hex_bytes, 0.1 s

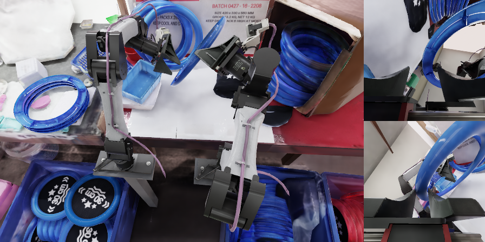R 47 401 486, -68 -14 72, 38 78 50, 34. L -51 586 636, 88 47 -9, 45 -87 -22, 82. Camera 762, -2 84 54, 100 3 0

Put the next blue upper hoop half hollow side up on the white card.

800800800800800800FFF7F680382A8008008000EB
